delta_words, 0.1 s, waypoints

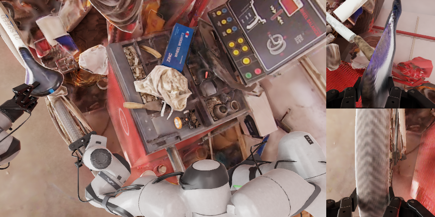R -102 1134 184, -20 96 18, 79 5 61, 52. L -318 958 428, 47 22 85, -9 -95 29, 46. Camera 929, 21 91 36, 98 -22 0

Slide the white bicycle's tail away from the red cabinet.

R left 32 up 26 near 3 tipleft 3 close 41 L left 19 up 31 away 8 tipaway 3 close 43
